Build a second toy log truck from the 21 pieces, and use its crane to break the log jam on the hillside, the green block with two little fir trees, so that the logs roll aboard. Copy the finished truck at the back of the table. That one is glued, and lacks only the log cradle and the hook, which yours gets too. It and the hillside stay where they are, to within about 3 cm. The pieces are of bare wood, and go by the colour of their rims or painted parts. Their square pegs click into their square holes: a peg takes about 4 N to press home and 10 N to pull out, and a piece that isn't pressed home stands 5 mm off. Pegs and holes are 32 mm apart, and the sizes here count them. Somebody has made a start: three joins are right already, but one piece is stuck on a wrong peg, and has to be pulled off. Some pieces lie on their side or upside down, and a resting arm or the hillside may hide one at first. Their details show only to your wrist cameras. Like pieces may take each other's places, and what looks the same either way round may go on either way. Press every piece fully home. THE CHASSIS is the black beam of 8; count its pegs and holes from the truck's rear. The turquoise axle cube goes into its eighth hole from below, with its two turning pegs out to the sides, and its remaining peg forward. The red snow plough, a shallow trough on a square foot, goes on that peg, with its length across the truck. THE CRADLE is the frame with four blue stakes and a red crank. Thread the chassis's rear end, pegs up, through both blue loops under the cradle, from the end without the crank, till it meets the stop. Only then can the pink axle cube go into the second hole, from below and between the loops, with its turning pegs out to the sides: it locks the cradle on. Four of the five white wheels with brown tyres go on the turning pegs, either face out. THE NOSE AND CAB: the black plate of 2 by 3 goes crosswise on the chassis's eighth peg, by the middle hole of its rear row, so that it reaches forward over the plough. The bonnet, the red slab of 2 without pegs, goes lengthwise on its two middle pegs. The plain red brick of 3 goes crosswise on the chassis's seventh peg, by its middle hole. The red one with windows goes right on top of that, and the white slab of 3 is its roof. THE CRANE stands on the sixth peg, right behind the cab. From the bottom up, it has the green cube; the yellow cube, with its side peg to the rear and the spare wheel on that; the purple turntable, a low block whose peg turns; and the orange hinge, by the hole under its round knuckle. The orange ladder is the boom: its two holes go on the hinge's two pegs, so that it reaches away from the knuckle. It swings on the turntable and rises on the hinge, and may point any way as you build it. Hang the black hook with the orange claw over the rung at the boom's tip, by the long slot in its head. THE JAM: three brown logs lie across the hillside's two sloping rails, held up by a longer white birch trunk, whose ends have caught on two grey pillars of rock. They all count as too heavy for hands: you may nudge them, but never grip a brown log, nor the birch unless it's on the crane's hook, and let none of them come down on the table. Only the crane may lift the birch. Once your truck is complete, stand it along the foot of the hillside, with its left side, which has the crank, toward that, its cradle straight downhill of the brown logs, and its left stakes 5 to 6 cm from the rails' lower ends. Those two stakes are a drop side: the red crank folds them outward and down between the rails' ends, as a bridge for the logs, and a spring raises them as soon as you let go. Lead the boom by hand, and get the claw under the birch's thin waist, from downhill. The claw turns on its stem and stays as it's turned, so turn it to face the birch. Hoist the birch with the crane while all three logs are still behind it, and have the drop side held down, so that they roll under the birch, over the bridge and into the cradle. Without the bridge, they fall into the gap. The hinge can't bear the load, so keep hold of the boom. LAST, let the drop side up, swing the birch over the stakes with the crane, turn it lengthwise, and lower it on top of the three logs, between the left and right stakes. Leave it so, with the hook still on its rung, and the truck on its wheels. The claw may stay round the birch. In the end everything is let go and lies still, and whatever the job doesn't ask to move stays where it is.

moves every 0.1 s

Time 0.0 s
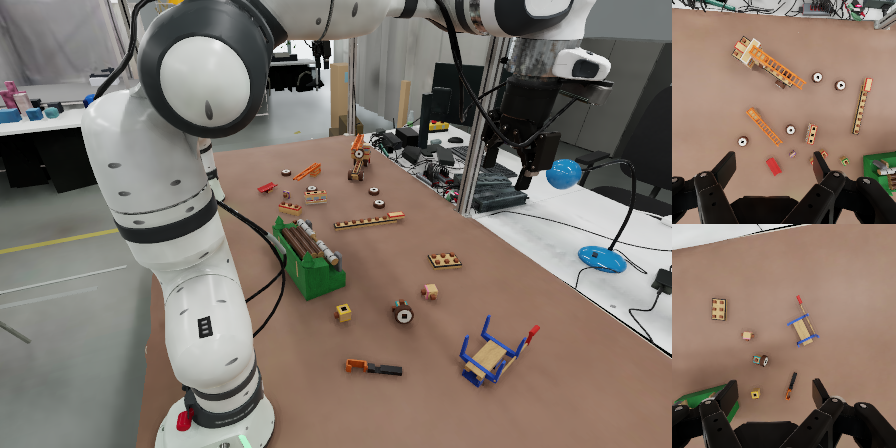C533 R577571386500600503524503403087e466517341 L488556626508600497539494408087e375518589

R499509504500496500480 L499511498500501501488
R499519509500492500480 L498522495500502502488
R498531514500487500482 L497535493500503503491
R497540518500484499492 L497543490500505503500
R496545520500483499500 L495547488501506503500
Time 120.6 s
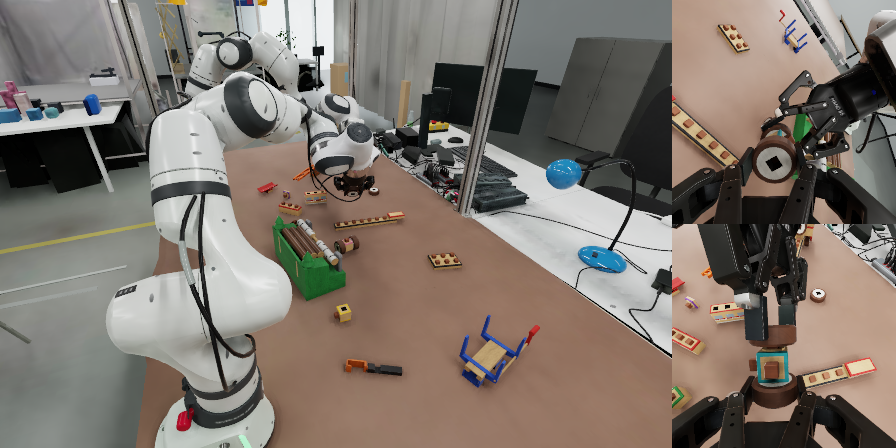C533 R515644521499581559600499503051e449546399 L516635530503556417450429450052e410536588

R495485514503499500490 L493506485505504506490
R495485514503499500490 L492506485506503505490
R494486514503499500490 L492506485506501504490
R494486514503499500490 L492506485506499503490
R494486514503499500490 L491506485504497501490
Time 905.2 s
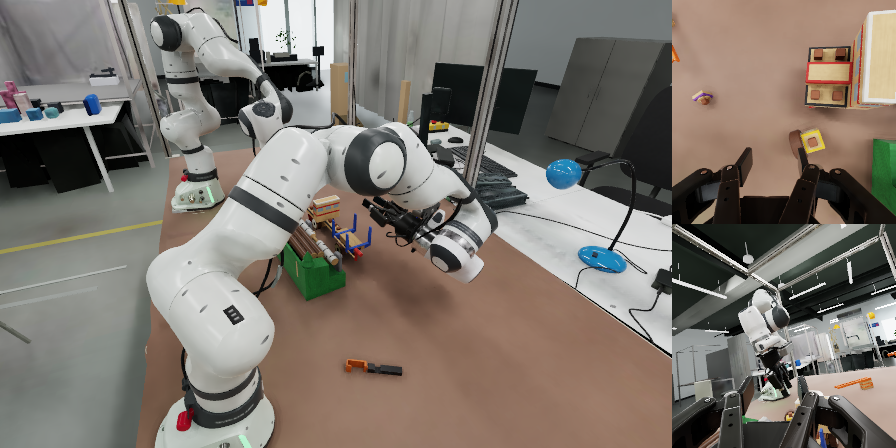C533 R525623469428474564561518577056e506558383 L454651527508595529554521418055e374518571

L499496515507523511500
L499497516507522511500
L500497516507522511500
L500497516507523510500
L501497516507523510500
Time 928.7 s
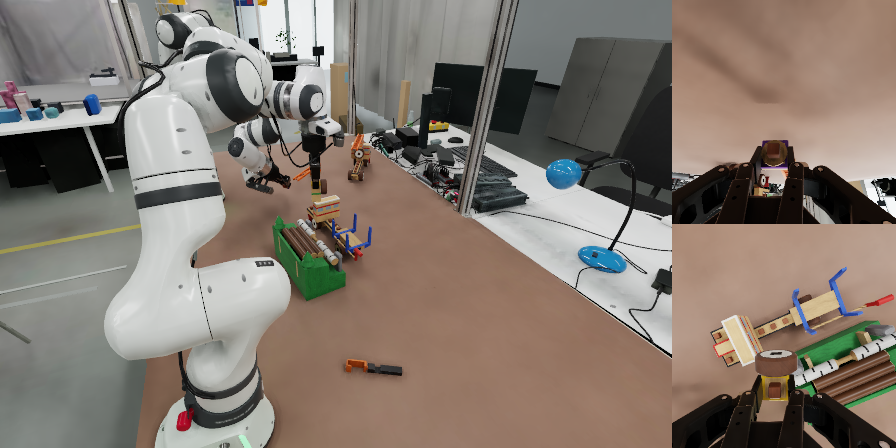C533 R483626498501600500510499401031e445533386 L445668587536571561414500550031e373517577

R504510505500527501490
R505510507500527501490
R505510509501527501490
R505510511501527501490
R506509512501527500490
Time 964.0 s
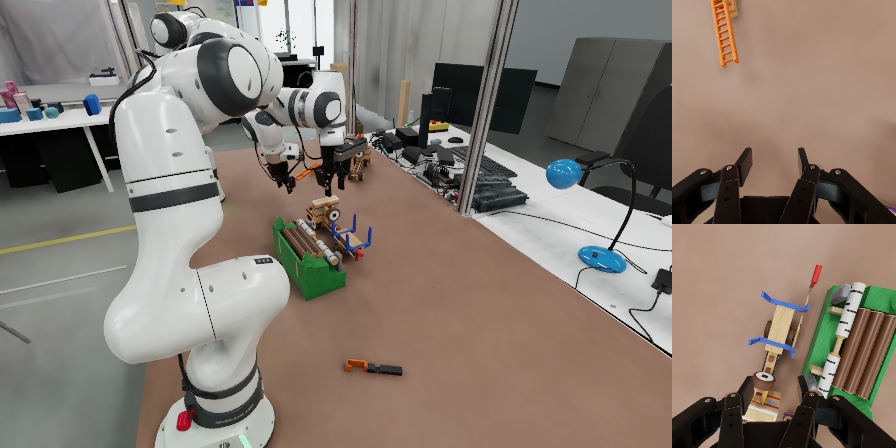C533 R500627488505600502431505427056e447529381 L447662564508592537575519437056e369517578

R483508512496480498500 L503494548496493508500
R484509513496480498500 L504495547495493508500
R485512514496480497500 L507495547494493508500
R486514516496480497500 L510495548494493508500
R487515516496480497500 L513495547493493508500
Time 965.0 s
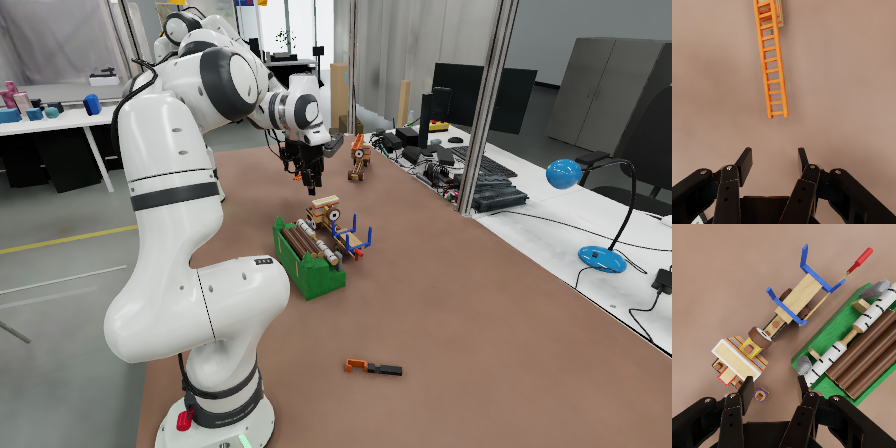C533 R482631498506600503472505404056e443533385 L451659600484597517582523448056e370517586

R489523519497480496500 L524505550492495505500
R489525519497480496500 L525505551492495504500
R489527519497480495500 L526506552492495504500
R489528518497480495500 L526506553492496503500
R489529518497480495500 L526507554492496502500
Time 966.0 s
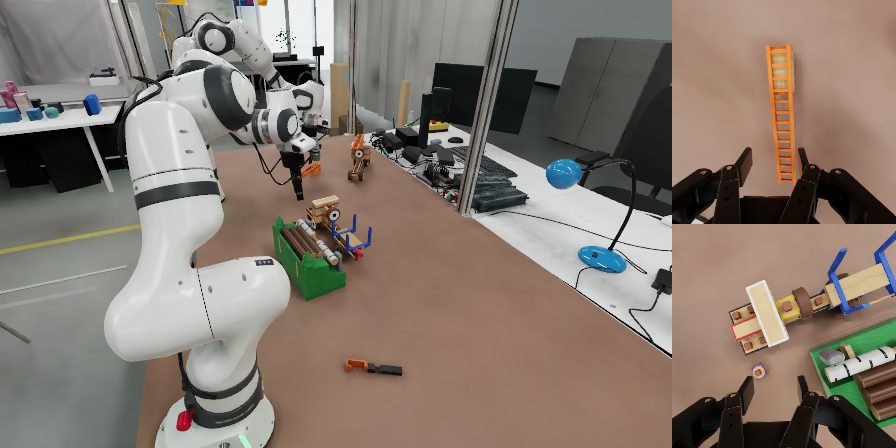C533 R469641509510599507515506401056e439539392 L463658630482598491587511453056e388523592

R489537517497481494500 L527510556493497499500
R490538518497481493500 L528511556493497499500
R490539518498481493500 L528512556494498499500
R489543518498480492500 L526513550495498499500
R490545517498480492500 L523513543497499500500
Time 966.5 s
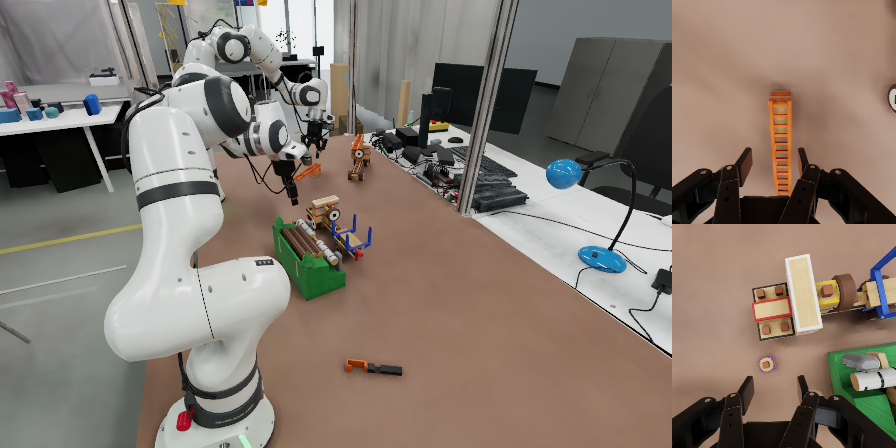C533 R461650516515598511538505408055e436545396 L471659647488597479590502456056e399530599

R492544516498482492500 L520513534498499500500
R497537512498486493500 L515512525
R500534509498489494500 L513510520
R502531507498491495500 L510509517
R502530505497492495500 L509508516500500501500
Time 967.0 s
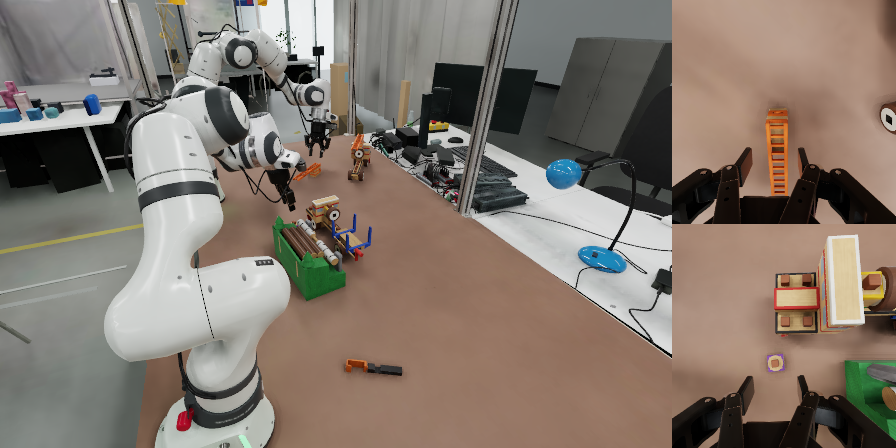C533 R457658520518597515550504414055e433549399 L475660653489597477590500456056e403534602

R502529504497493496500 L507508516
R503528504497493496500 L506508516
R504525503497494496500 L504508515
R505524503497495496500 L504508513
R505524503498495496500 L503508511
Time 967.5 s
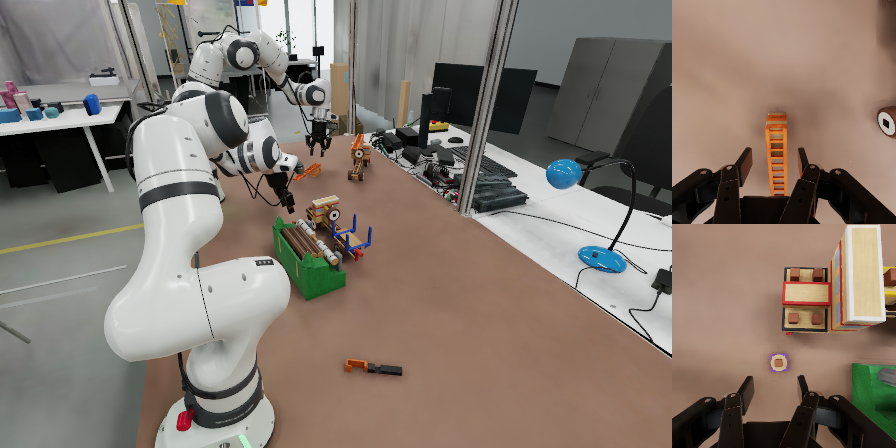C533 R455662521519597516554503416055e432552400 L476661654490597477590499456056e404535603

R504525503498494496500 L503508510
R505525501497495496500 L503508510
R506523500497495497500 L503508510
R506521500497496497500 L503508511
R507519500497497497500 L503508511
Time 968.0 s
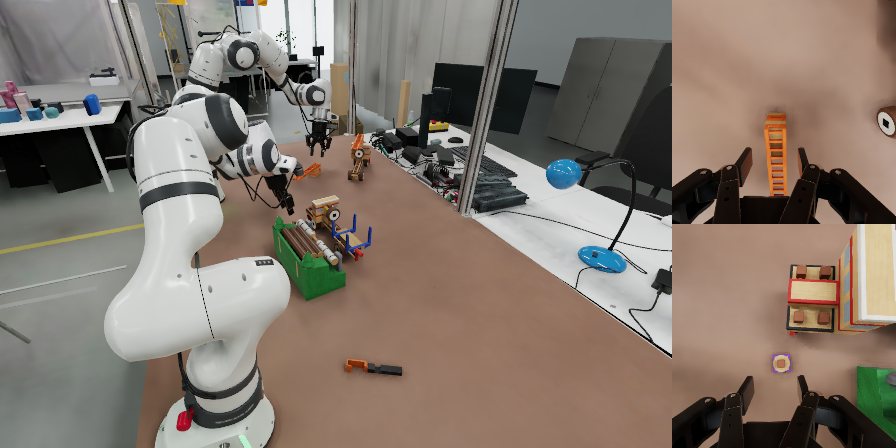C533 R454663522519597517556503417055e432553401 L476661654490597477590499456056e405535603

R507518499497497497500 L502508511
R507518499497497497500 L502507510
R507518499497497497500 L502507510
R507518499497497497500 L502507510
R507518499497497497500 L502507510
R507516499497498498500 L502507510
R506511500 L502507510
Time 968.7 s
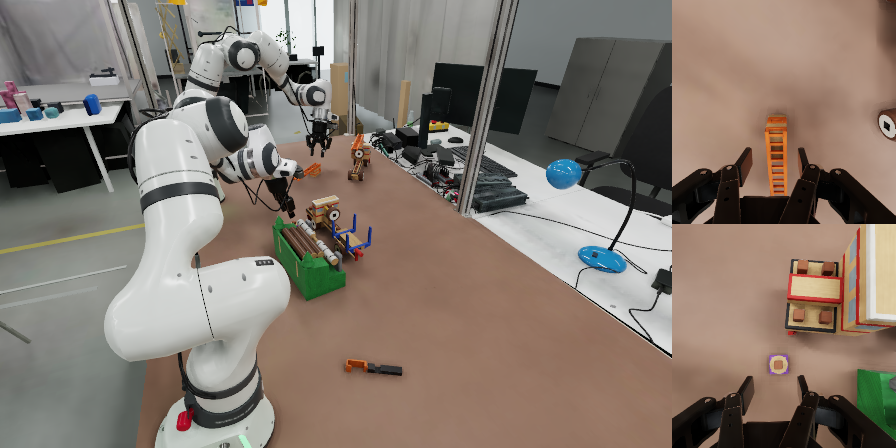C533 R455667521520597515558501418055e432555402 L476661656489597477590499456056e405535604

R504505501 L502506507
R503500501 L501503505
R502498500 L501501502
R501498499
R501499499
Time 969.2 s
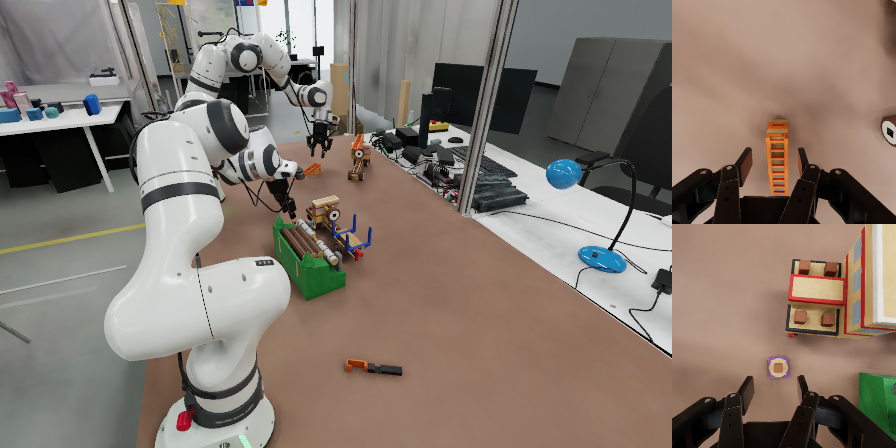C533 R456668522521597515558500419055e432556403 L477663657488597477590500456056e407537604

R501499498
R501499498
R501499498
R501499498
R502499498
R501499498
R501499498
R500500498
R500500498
R500500498 L498508498
R500500498 L497517496
R500500498 L496524494
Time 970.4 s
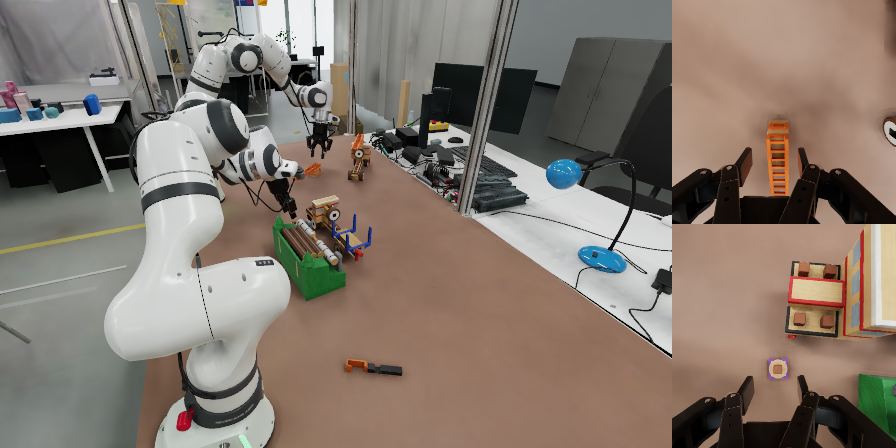C533 R456668522521597515558500419055e432556403 L476664656487596477590501456056e407537605

R499500498 L496528493
R499500498 L498525494
L499521495
L500517496501499497500
L501514497501499497500
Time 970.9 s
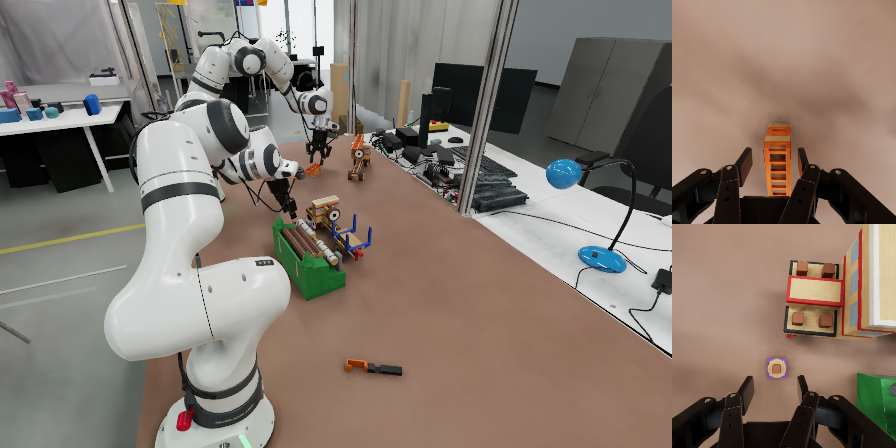C533 R456668522521597515558500419055e432556403 L475671655485596476590503456056e410540605

L501512497501499497500
L501512497501499497500
L500512497501499497500
L500511497501499497500
L500510498501499496500
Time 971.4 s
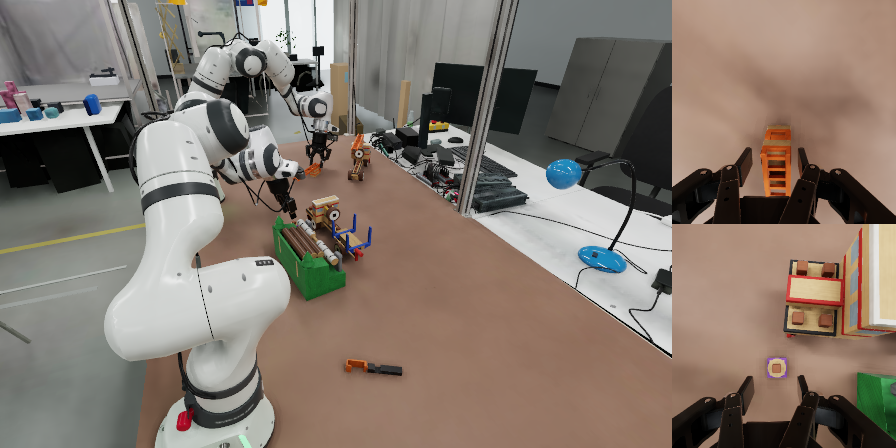C533 R456668522521597514558500419055e432556403 L475674654485596476590503456056e411541605

L501509498501499496500
L501507498501499497500
L501506499501500497500
L502505499501500497500
L502504499501500497500
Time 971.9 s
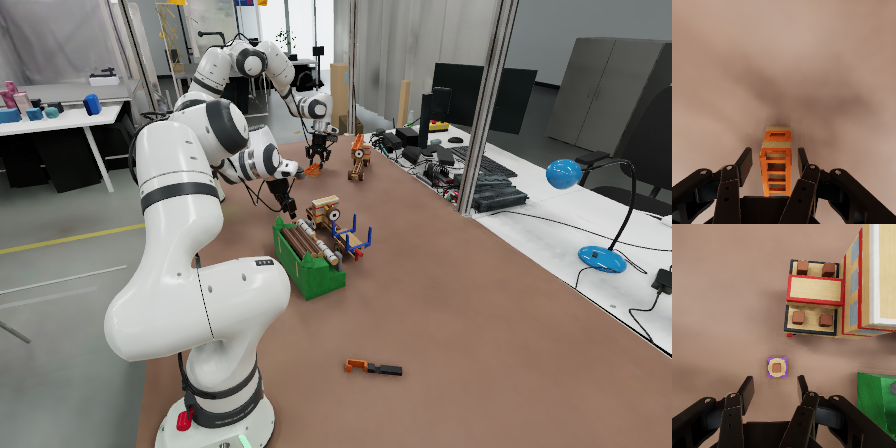C533 R456668521521597514558500419055e431556403 L474676653486596476590502456056e411541605

L502504500501499497500
L502504500501499497500
L502504500501499497500
L502504500501499497500
L502504499501499497500
L501503499
L500502499
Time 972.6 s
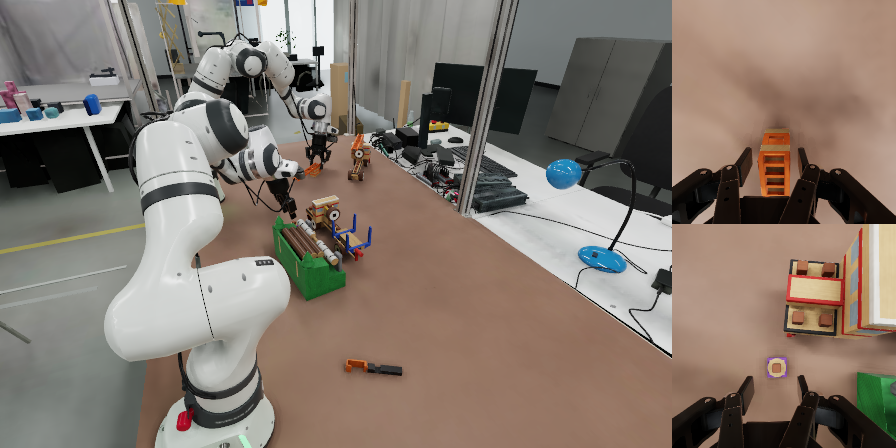C533 R456668521521597514558500419055e431556403 L475677653487596476590501457056e411541605

hold
hold
hold
R502508501
R503515503
R505522504 L499499498
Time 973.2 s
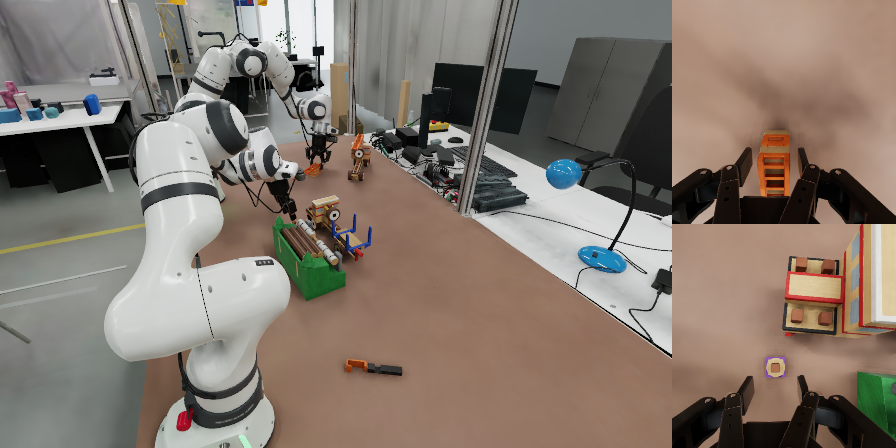C533 R456670521521597514558499418055e431557403 L475677654488596476590500457056e411541605

R506524507 L499498499
R506520509 L499498499
R505517511 L499497499
R504514511 L500497499
R503512511 L500497499
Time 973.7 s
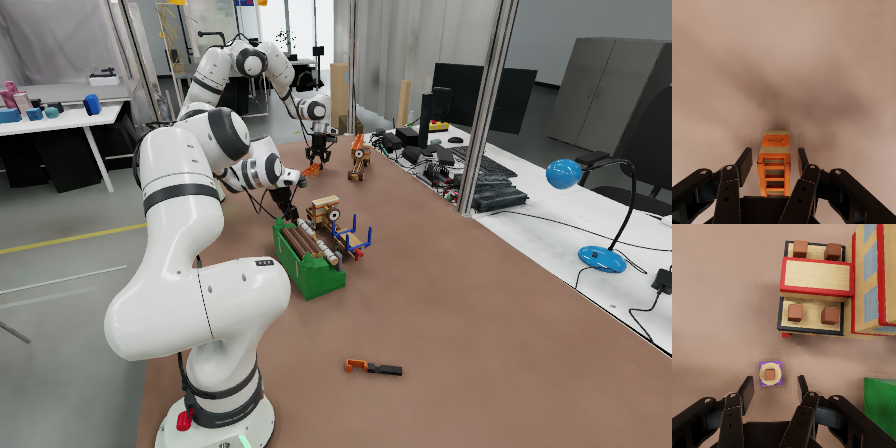C533 R458677521522597512557497418055e431561406 L475677654488596477590500457056e411541605

R502509510 L500497499
R501509509 L500497499
R501509509 L500497499
R500508509502499502500 L500497499
R500508508502499502500 L500497499
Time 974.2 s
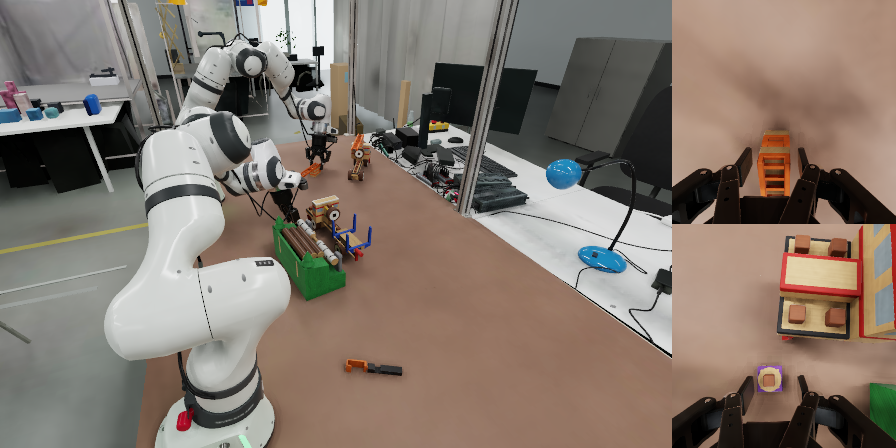C533 R459679522523597513557497418055e431563407 L475677654488597477590500457056e411541605

R500507508502499502500 L499497499
R499506508502499502500 L499498499
R499504508502498502500 L499499499
R498503508502499502500 L498500499
R499502507502499502500 L498500499
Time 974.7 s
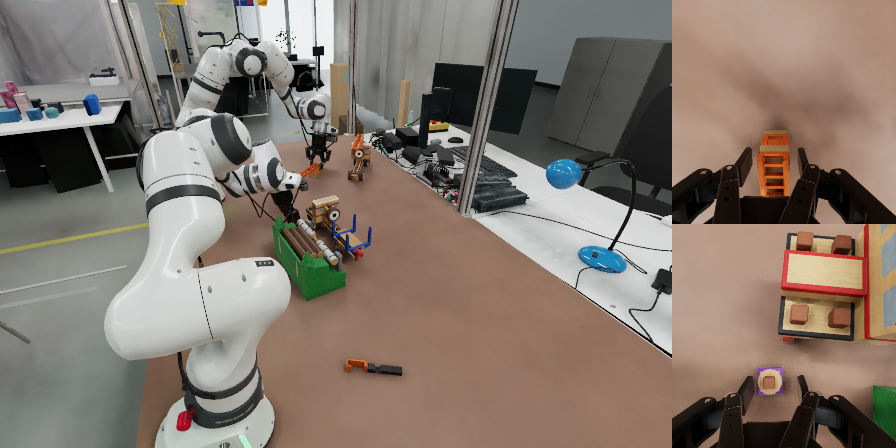C533 R459680522523597513558497418055e431564407 L475677653489597476590500457056e411541605

R499502507502499502500
R499502506502499502500
R499502506
R499502506
R499503506
R499503506
R499502505
R499501505
R499501504
R499501504
R499502504
R499502504
R499502504
R499501504
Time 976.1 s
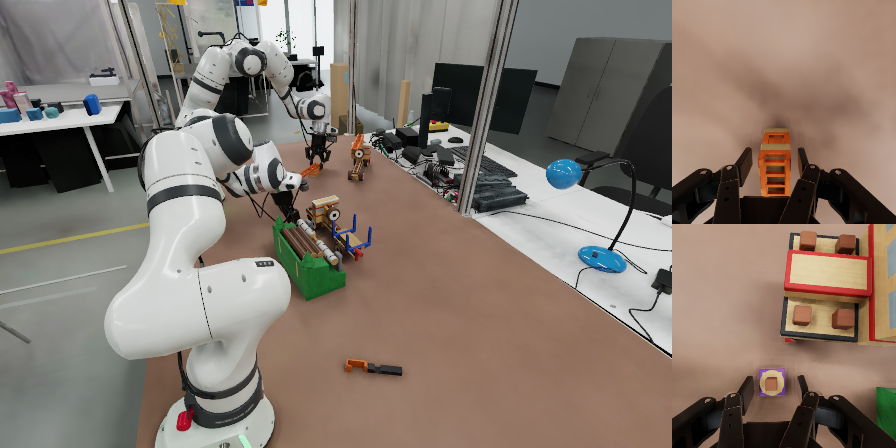C533 R459681523522597514558498418055e432564407 L475677653489596476590500457056e411541605

R499501504
R500501503
R500501503
R500501502
R500501502
R499501502
R499501502
R499501502
R500501502
R500501502
R500500502
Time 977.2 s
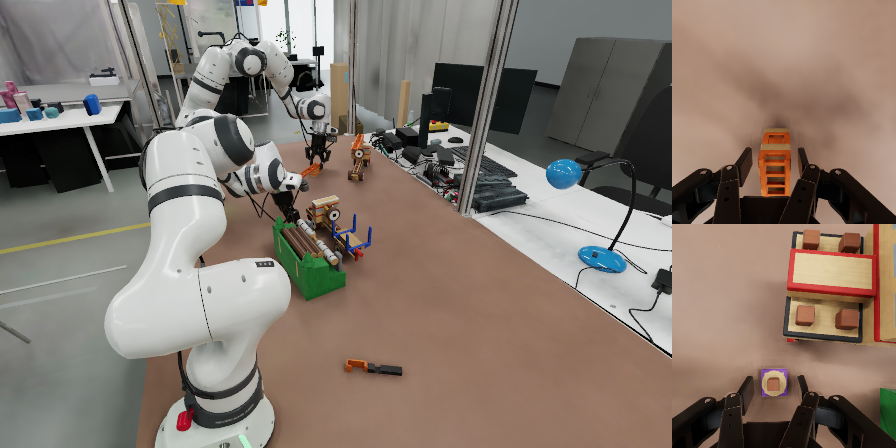C533 R459681523521597514558499419055e432564408 L475677653489596476590500457056e411541605

hold
R500500501500500500460 L500500500500500500460
R500500501500500500460 L500500500500500500460
R500500500500500500460 L500500500500500500460
R500500500500500500460 L500500500500500500460
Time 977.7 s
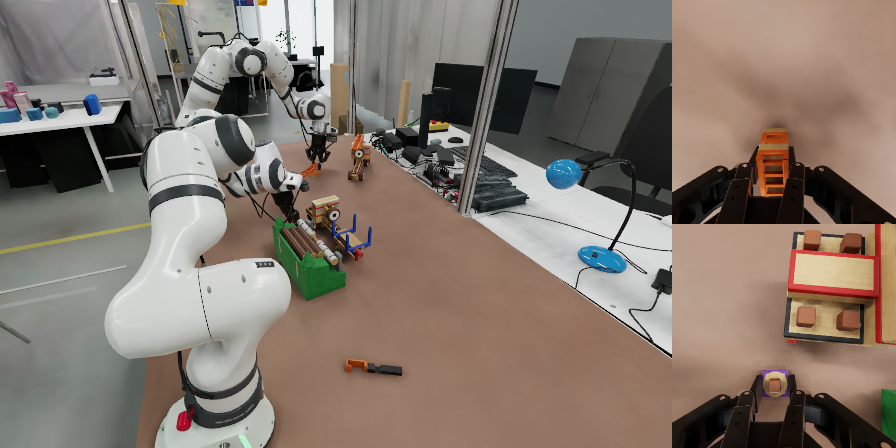C533 R459681524521597515558500419033e433564408 L475677653489596476590500457032e411541605

R500500500500500500467 L500500500500500500468
R500500500500500500470 L500500500500500500468
R500500500500500500470 L500500500500500500468
R500500500500500500470
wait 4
R500497500 L500497500
R500494500 L500494500
R500487500 L500487500
R500480499 L500481500
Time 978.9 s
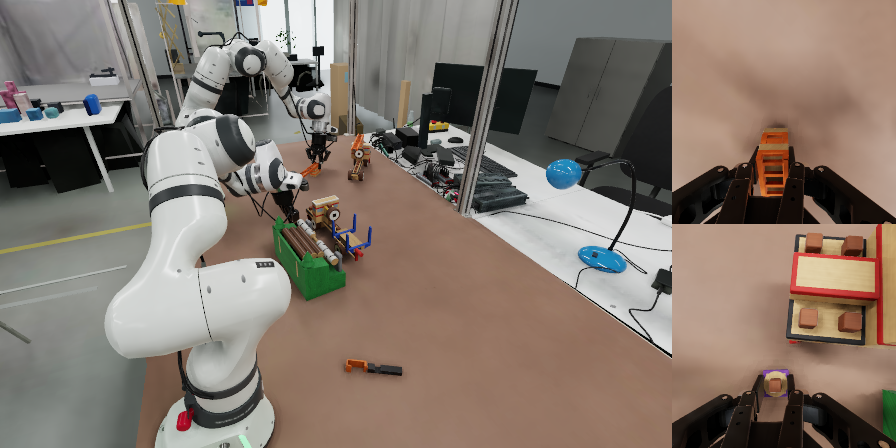C533 R459680524520597515558501419030e433564408 L475676653489597477590499457032e410540605

R501471498 L499471500
R501462496 L497464499
R502456493 L494459498
R503453490497500499490 L492457499500500503490
R503464489497500498490 L492468499501500504490
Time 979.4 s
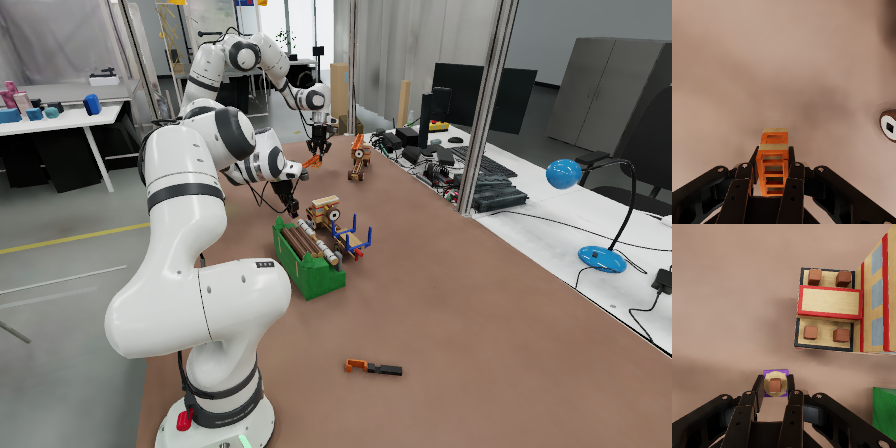C533 R459669527519597517558503419030e434560406 L477664653492597476590497456032e405536604

R502476488497500498490 L492480499501499504490
R502488487497500498490 L492491499501499504490
R502494487497500498490 L491497499501499505490
R502496487497500498490 L491498499501499505490
R502496487497501498490 L492498500501499505490
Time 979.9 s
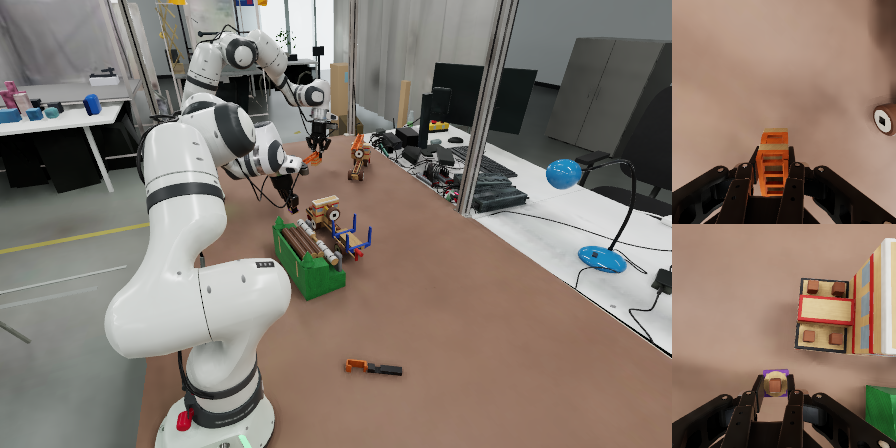C533 R459666527519597517559503419030e434558405 L477661653492597476590497456032e403534603

R502496487497501498490 L493497500501499504490
R502496487497501498490 L493497501501499504490
R502496487497501498490 L493497501501499504490
R502496487497501498490 L493497501501499504490
R502495488498501498490 L493497501501499504490
R501495491 L493497501501499504490
R500496493 L494497500500499504490
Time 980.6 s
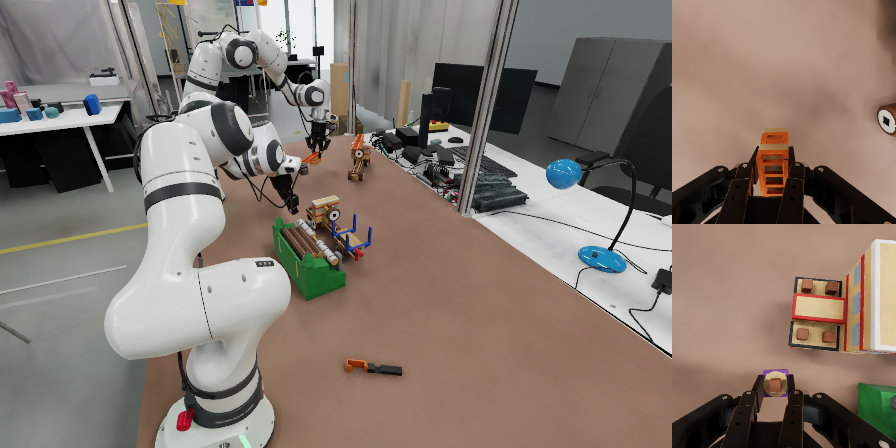C533 R459665525521597515559500419030e433557404 L475661653490597477590499456032e404534603

R500497495 L496497500
R500497495 L499498500
R500497496 L501498501
R500497496 L501498501
R500497497 L501498501
R500497497 L501498501
R500497497 L501498502
R500497497 L501498501
R500497497 L502498501
R500498497 L502498501
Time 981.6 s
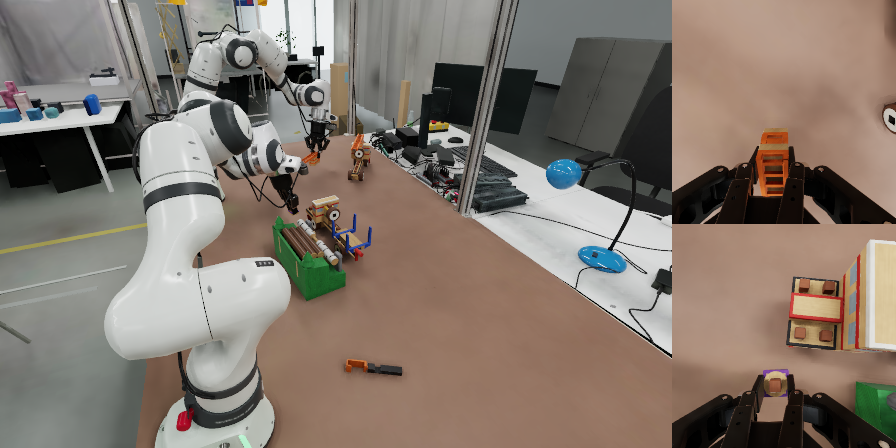C533 R459665524521597515559500419030e433557404 L474661653489597476590500456032e404534603

R500498498 L502498501
L502498502
L502498502
L502499502
L502499501
L502499501
R501489499500498500490 L502499501
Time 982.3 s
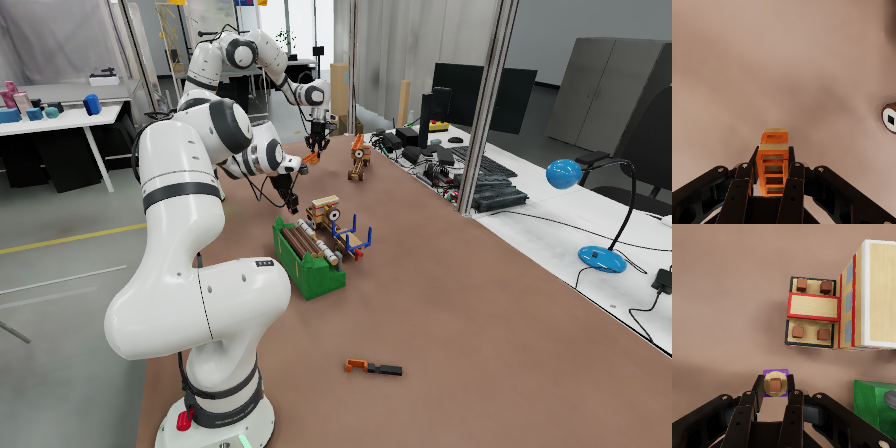C533 R459664524521597515558500419030e433555403 L474661653489596476590500457032e404534603

R503478499500496500490 L502499501
R508457497500490500490 L501500501
R512440494499484501490 L501500501
R516433491499478501490
R519432488499475502490
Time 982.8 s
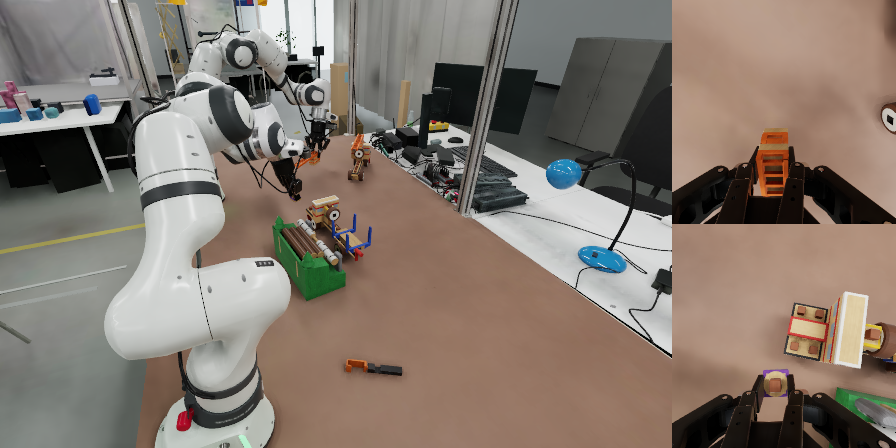C533 R463648524520596518569499427030e436548398 L475660653488596476590500456032e404534603

R522439487499473502490
R522447486499471502490
R520457487500470502490
R518463489500470502490
R518469490500470501490
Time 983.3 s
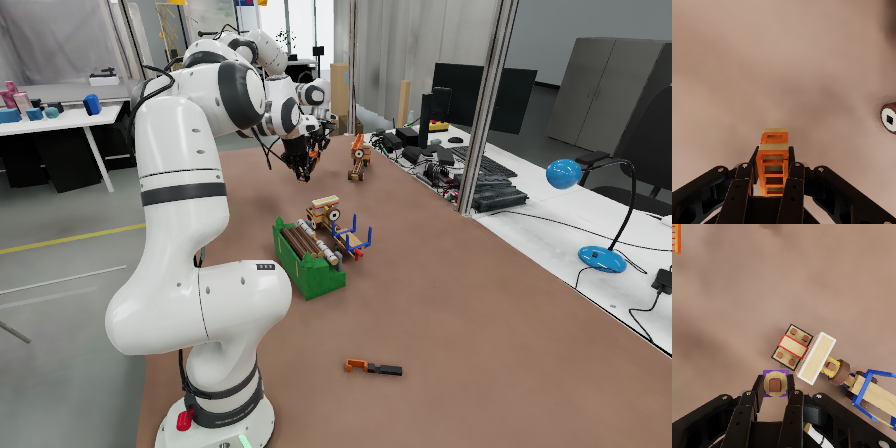C533 R472628519513597522589499454030e445536389 L475660653488596476590500456032e404534603

R518473491501470501490
R518479492501470502490
R518483493501470503490
R518488494501470503490
R518492495502471503490
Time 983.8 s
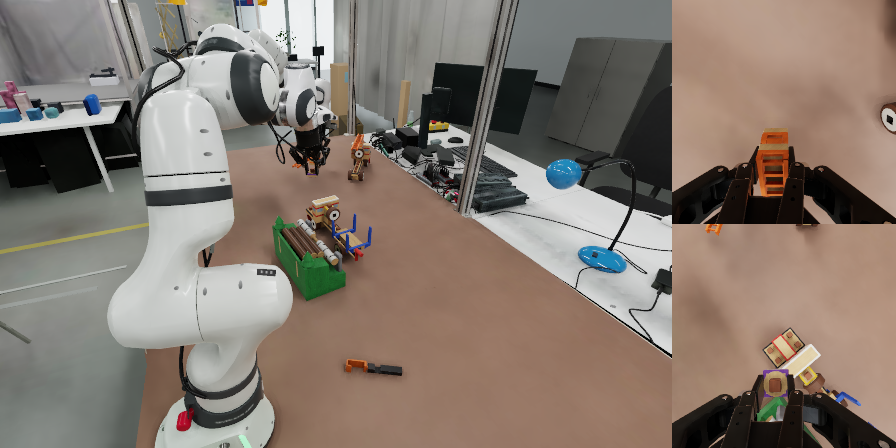C533 R481622515505597524599498487030e452531384 L475660653488596476590500456032e404534603

R518498496502471503490
R519503496502471503490
R519509496502471503490
R520514497502471503490
R520522498503472502490
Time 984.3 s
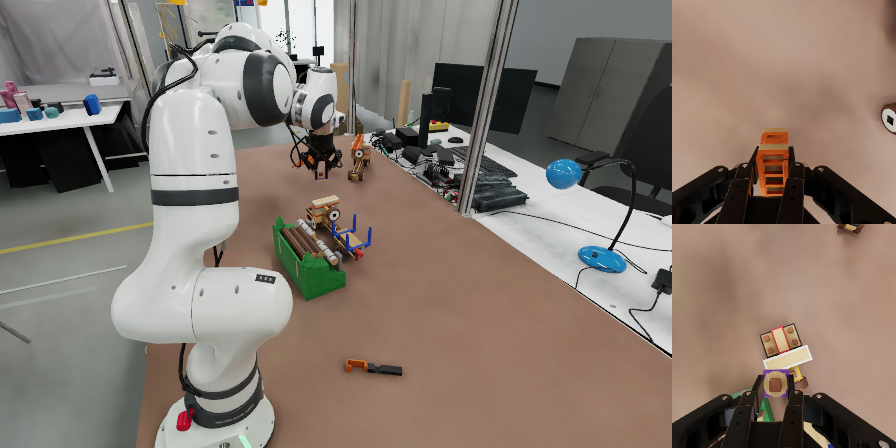C533 R488624510495597523598500522030e457531383 L475660653488596476590500456032e404534603

R518526501503475502490
R516527504503479502490
R512526508503485502490
R509523511504489502490
R507520513504492502490
